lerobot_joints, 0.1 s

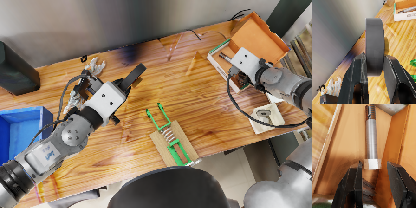R joints -84 -78 125 14 79 -3 1, 337 -319 29, 62 0 -78, 51 -75 41, 29. L joints -88 78 -90 -30 -69 7 10, 319 26 162, 60 -71 -36, -80 -52 -32, 19. Camera 87 15 698, 30 -8 -95, -27 -96 0
{"right_j1.pos": -83.7, "right_j2.pos": -78.3, "right_j3.pos": 125.4, "right_j4.pos": 14.0, "right_j5.pos": 79.1, "right_j6.pos": -3.2, "right_j7.pos": 1.4, "right_grip.pos": 36, "left_j1.pos": -87.6, "left_j2.pos": 78.2, "left_j3.pos": -90.1, "left_j4.pos": -29.6, "left_j5.pos": -68.7, "left_j6.pos": 7.0, "left_j7.pos": 10.3, "left_grip.pos": 24}

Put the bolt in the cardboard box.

{"right_j1.pos": -83.6, "right_j2.pos": -78.5, "right_j3.pos": 125.5, "right_j4.pos": 13.9, "right_j5.pos": 79.0, "right_j6.pos": -3.3, "right_j7.pos": 1.6, "right_grip.pos": 35, "left_j1.pos": -87.6, "left_j2.pos": 78.2, "left_j3.pos": -90.1, "left_j4.pos": -29.6, "left_j5.pos": -68.7, "left_j6.pos": 7.0, "left_j7.pos": 10.3, "left_grip.pos": 0}
